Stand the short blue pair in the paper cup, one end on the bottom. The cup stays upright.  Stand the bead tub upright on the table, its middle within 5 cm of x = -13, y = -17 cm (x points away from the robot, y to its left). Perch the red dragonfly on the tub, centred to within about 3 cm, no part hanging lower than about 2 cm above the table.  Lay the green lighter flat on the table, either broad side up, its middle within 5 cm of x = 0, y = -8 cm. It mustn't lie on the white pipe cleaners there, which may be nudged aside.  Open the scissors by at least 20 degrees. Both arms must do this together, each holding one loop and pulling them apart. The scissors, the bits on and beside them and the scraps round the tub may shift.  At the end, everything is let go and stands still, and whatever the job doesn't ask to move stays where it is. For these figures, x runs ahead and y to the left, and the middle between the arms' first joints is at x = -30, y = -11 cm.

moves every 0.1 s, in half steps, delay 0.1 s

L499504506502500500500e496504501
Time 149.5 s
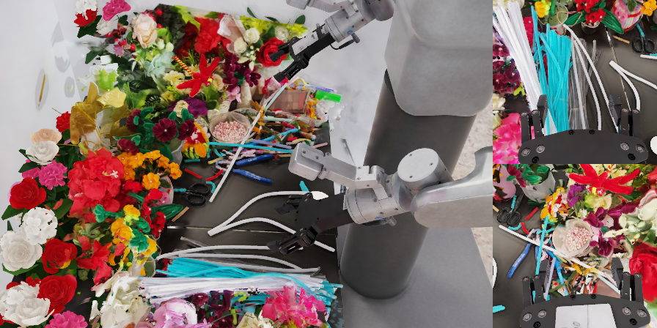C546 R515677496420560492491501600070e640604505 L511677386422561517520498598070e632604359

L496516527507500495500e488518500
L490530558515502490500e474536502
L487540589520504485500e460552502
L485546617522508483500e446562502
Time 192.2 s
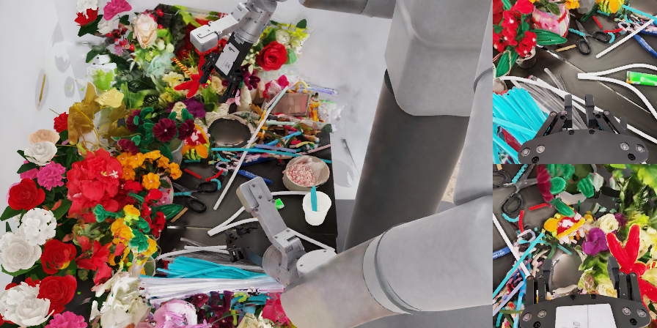C546 R476683486452587485438479576062e586636504 L493694397451550572583500556015e550592319

R465496523
R470500518500504500500
R472504518
R472502518500504500500
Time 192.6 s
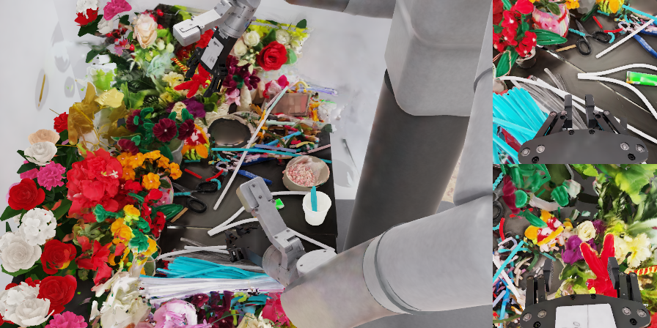C546 R471683489452587486440479577062e581636504 L493694397451550572583500556015e550592319

R478502513
R481500511
R485500508
R485500508502502498500
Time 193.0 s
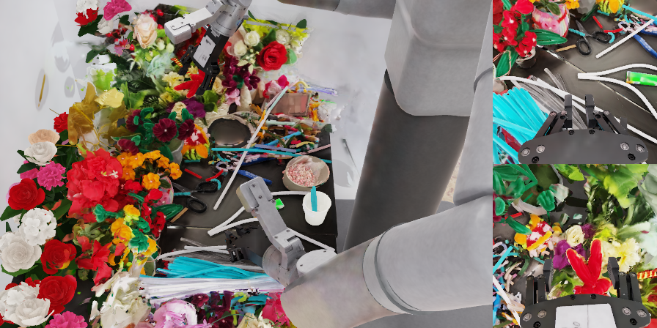C546 R467683491452587487441479578062e576636505 L493694397451550572583500556015e550592319

R487502508
R487500508
R489502508
R491502505
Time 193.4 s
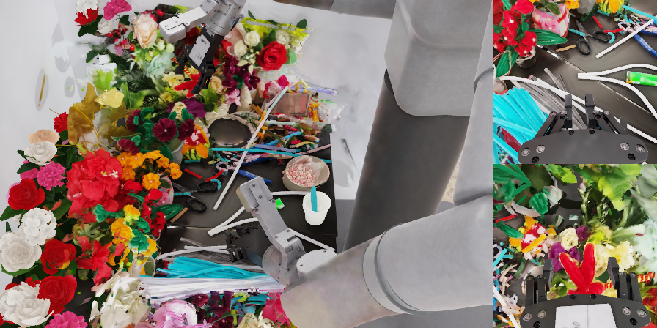C546 R465684492453587488441479578062e574636505 L493694397451550572583500556015e550592319

R495500505
R499500504
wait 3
R496510499
R492522497
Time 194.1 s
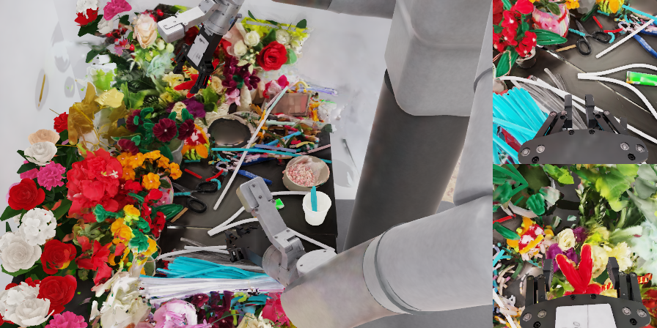C546 R464684493453587488441479578062e574636505 L493694397451550572583500556015e550592319

R495524495
R497522496
R499522496
R502524498
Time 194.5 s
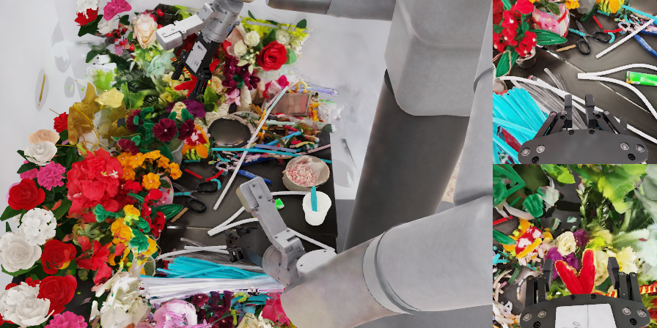C546 R463689492452587488441479578062e573636503 L493694397451550572583500556015e550592319

R502514498498500500470
R504506499500500500470
R502502500500500500481
R502502498500500500489
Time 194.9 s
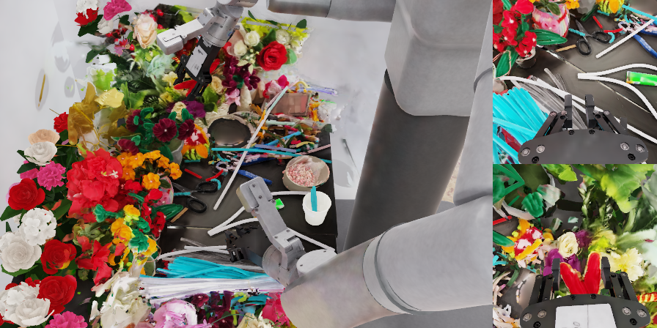C546 R463691493452587488441479578045e574636502 L493694397451550572583500556015e550592319

R502502498500500500489
R502502498500500500489
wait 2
R502488498
R503476495
R507468491
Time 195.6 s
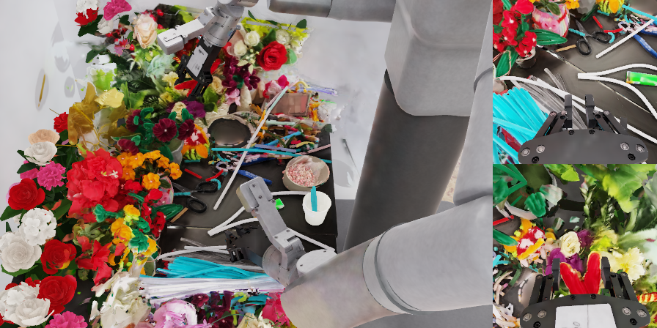C546 R464689492452587487441479578045e574636503 L493694397451550572583500556015e550592319

R510466486
R515462476
R516460471
R509476480
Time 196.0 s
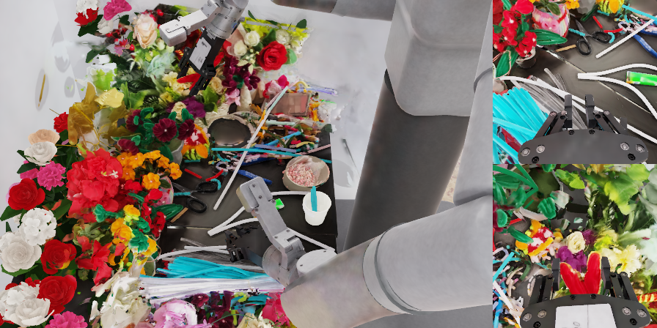C546 R467681487452587488441479578045e575636503 L493694397451550572583500556015e550592319

R501492496
hold
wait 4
R524504482494502499490
R549510465489502495490
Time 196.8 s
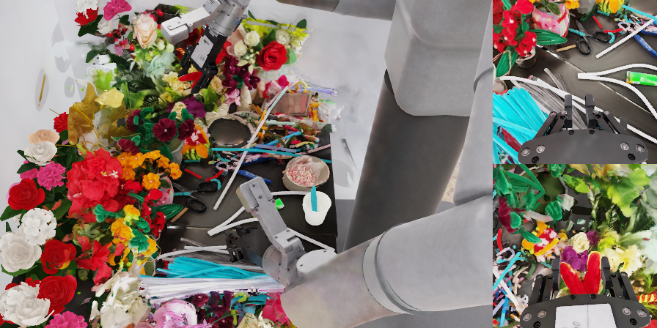C546 R468680486452587487442480579045e578636503 L493694397451550572583500556015e550592319

R562518457485502494490
R538510472490502497490
R539510474492504497490
R549510465490504497490
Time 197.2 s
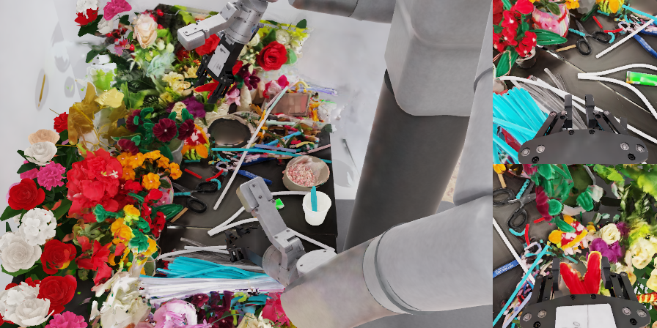C546 R478682479454587481443487581045e586637499 L493694397451550572583500556015e550592319

R564516454485504496490
R540512472490502497490
R541512474492502497490
R550510467490504497490
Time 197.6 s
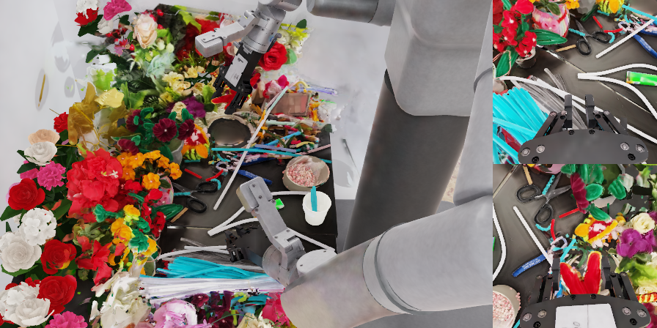C546 R489685471455586475444495583045e597635493 L493694397451550572583500556015e550592319

R562516457485504496490
R540510472492502497490
R541512474492502497490e536488501
R549512465490504497490e547482501
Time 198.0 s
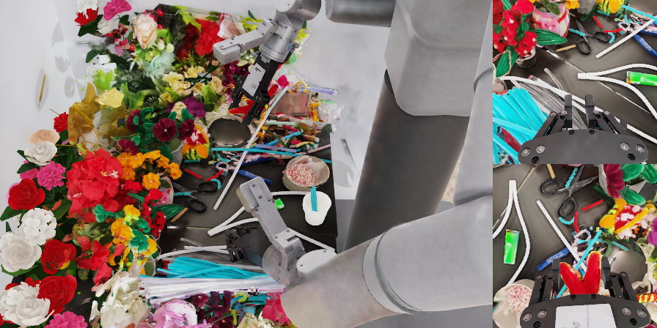C546 R496686465455584470446502584045e605633489 L493694397451550572583500556015e550592319

R565520460489504494490
R540510472492502497490
R536514473494500499490
R546522467492502499490e539480504
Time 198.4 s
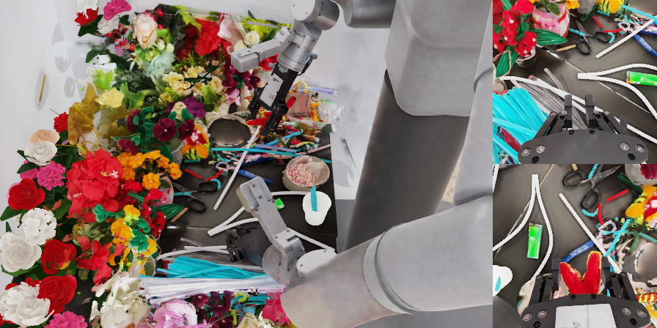C546 R505689459456583466447507585045e613629488 L493694397451550572583500556015e550592319

R557526461491502495490e542478512
R556536468
R553540462498500498490
R549538465
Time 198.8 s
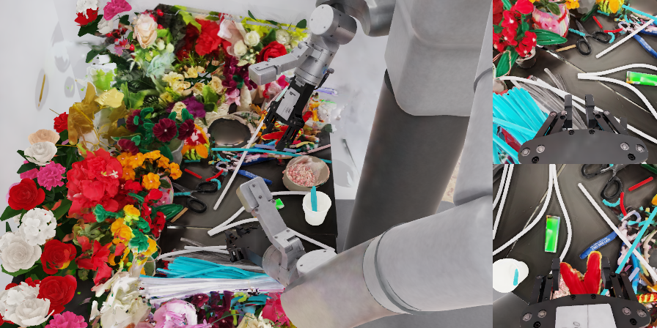C546 R516696451457582463448510585045e621625489 L493694397451550572583500556015e550592319

R548542467e519488521
R546546467e514492530
R539540478
R524538484
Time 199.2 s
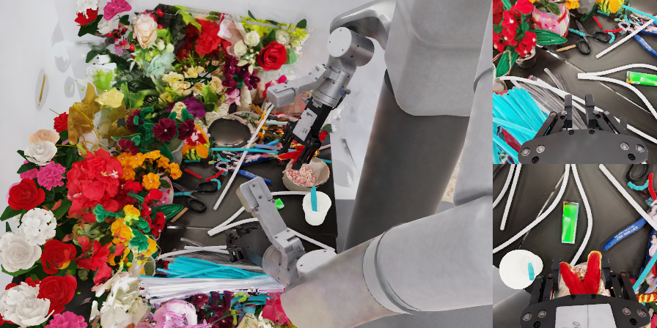C546 R523703446457582463448511585045e623623490 L493694397451550572583500556015e550592319

R511542492
R505540495e484512527
R500532500e481514535
R498518502500498500514
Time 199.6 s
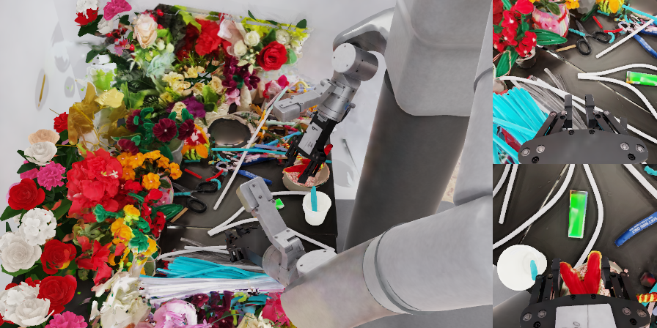C546 R525711445458582463449512585046e622624492 L493694397451550572583500556015e550592319

R500506500498500500512
R498500500500500500508
hold
hold
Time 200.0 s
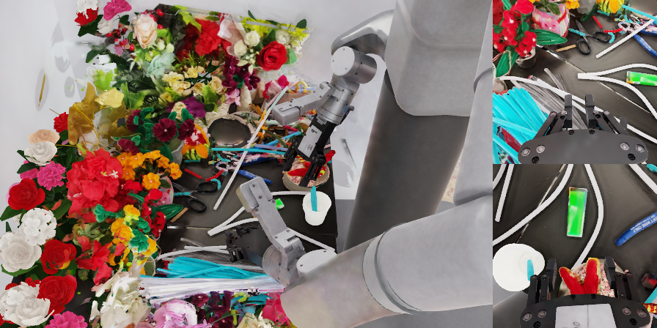C546 R525711445458583462448512585055e622624493 L493694397451550572583500556015e550592319

hold
R494482501
R492462501
R481446509498502502500
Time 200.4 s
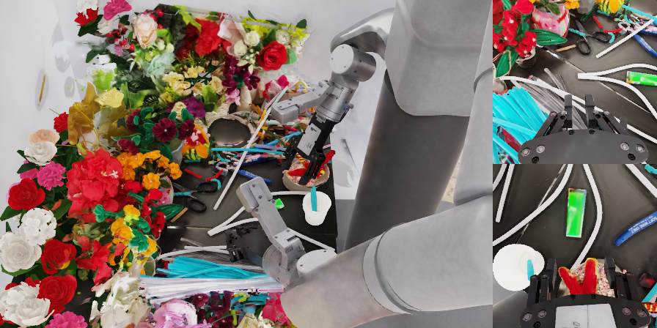C546 R523706446457582462449512585055e621624495 L493694397451550572583500556015e550592319

R474442518500504500500
R464436529500506500500e488508526
R452430533500506502500e480512529
R449430536503506504500
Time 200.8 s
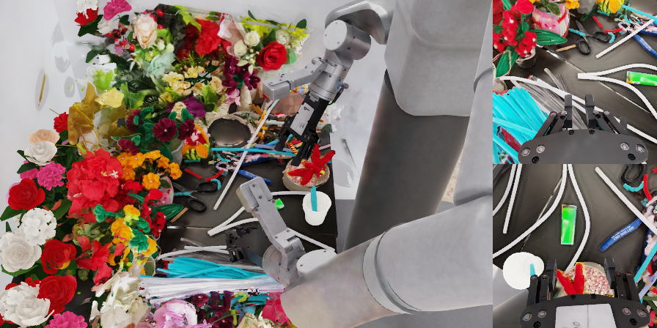C546 R517694451457583464452512587055e620625497 L493694397451550572583500556015e550592319

R448428534500508502500
R469456521
R483482509
hold
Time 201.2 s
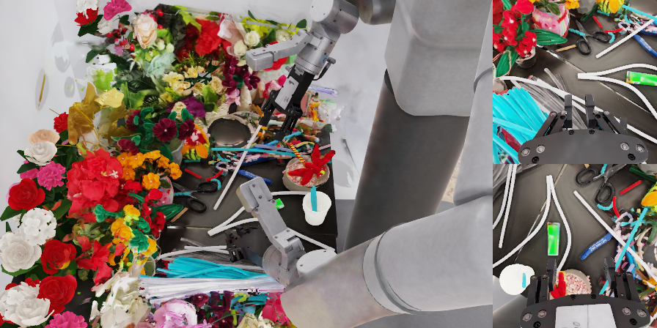C546 R511686455455583466454512588055e617627498 L493694397451550572583500556015e550592319

hold
hold
hold
hold
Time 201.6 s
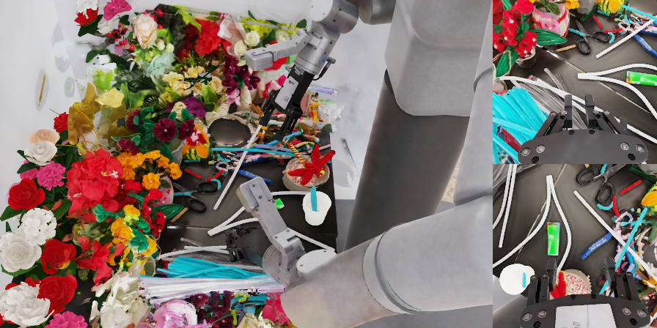C546 R511686455455583466454512588055e617627498 L493694397451550572583500556015e550592319

hold
hold
hold
hold
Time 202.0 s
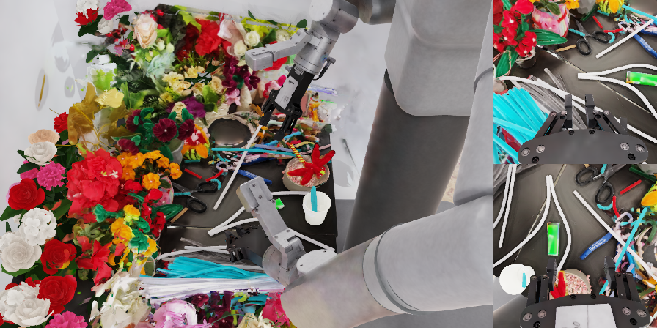C546 R511686455455583466455512588055e617627498 L493694397451550572583500556015e550592319

hold
hold
hold
hold
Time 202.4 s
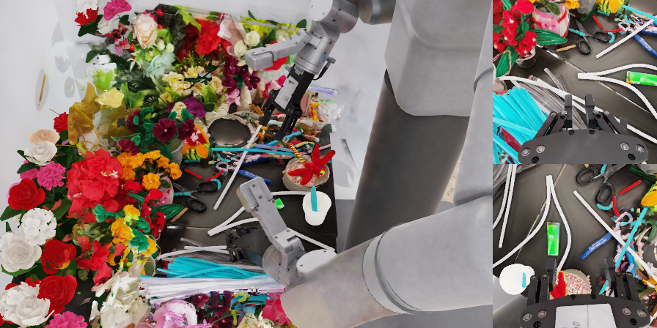C546 R511686455455583466455512588055e617627498 L493694397451550572583500556014e550592319

done
